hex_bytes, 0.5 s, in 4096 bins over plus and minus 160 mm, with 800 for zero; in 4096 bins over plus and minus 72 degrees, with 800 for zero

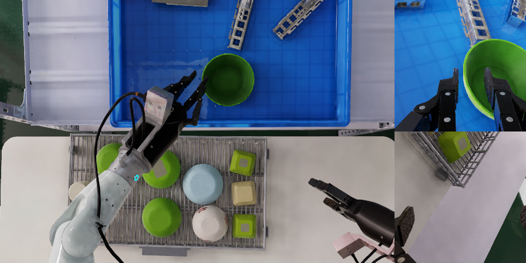R 251 1140 -72, -61 71 36, -51 -70 51, 97. L -36 976 180, 49 43 76, 87 -21 -45, 26. Camera 1366, -4 100 7, 100 4 0

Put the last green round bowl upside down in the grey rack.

8008008008008008000027977B7970800800800BBE
